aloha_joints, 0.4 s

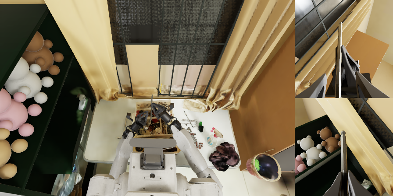R joints -6 -24 25 114 -72 -7 22, 539 -4 406, 53 71 46, 79 -22 -57, 9. L joints -8 8 -10 -111 64 13 43, 499 40 358, 48 -62 62, -82 -8 56, 40. Camera -89 -1 1424, 56 3 -83, 2 -100 -2
[-0.145, 0.137, -0.176, -1.936, 1.117, 0.224, 0.744, 0.44, -0.107, -0.418, 0.428, 1.988, -1.262, -0.121, 0.378, 0.10]

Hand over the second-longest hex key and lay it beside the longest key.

[-0.142, 0.132, -0.182, -1.933, 1.113, 0.219, 0.742, 0.45, -0.108, -0.420, 0.427, 1.990, -1.267, -0.122, 0.382, 0.00]
